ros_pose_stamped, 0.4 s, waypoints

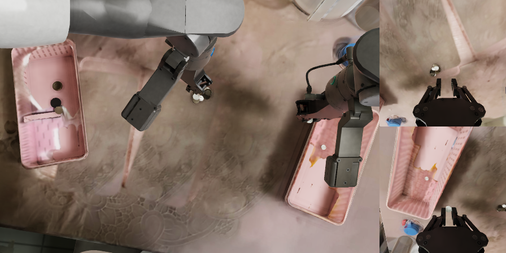R 357 -218 97, -1 0 -100, -18 98 0, 13. L 381 16 95, 0 0 -100, 51 86 0, 22. Camera 145 25 847, 20 -4 -98, 16 -98 8
right_pose: {position: {x: 0.3575, y: -0.2177, z: 0.0973}, orientation: {x: 0.091, y: -0.996, z: 0.000, w: 0.003}}
right_gripper: {position: 0.0128}
left_pose: {position: {x: 0.3811, y: 0.0164, z: 0.0949}, orientation: {x: 0.266, y: 0.964, z: 0.002, w: 0.000}}
left_gripper: {position: 0.0218}

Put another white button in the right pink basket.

right_pose: {position: {x: 0.3346, y: -0.2854, z: 0.0961}, orientation: {x: 0.088, y: -0.996, z: -0.002, w: 0.003}}
right_gripper: {position: 0.0088}
left_pose: {position: {x: 0.3966, y: -0.0383, z: 0.0830}, orientation: {x: 0.382, y: 0.924, z: -0.002, w: -0.001}}
left_gripper: {position: 0.0215}
